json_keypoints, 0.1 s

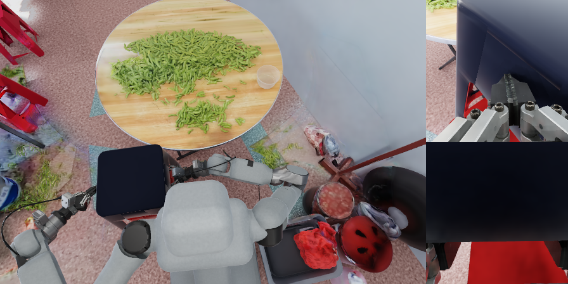R 251 208 805, -6 93 -36, 100 5 -2, 71. L 221 458 924, 71 -53 -47, -52 -84 16, 0. Camera -6 -40 1935, 36 -2 -93, -9 -100 -1
{"right": {"points": [258.0, 96.0, 848.2, 205.8, 205.2, 805.8, 296.2, 210.1, 804.0]}, "left": {"points": [136.1, 521.7, 980.2, 215.7, 449.8, 925.5, 226.1, 466.6, 922.3]}}

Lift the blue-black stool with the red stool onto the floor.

{"right": {"points": [251.9, 71.6, 853.6, 199.0, 182.4, 816.9, 288.4, 186.6, 810.6]}, "left": {"points": [145.0, 484.8, 979.3, 223.7, 405.1, 935.1, 235.2, 421.1, 931.4]}}
